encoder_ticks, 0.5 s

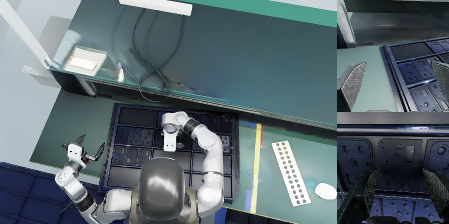R joints -90 -21 90 39 -5 -38 73, 278 -35 30, -10 -9 -99, 8 99 -10, 56. L joints 5 26 60 -33 -16 51 -72, 230 276 160, 88 -38 -27, -38 -92 6, 82. Camera -26 -8 1079, 38 0 -93, 0 -100 1
1028,1805,3078,2497,1986,1617,2876,56,2100,2347,2726,1678,1864,2628,1231,82

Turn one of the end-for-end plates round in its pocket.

1034,1822,3080,2510,1978,1623,2869,56,2100,2347,2726,1678,1864,2628,1231,82
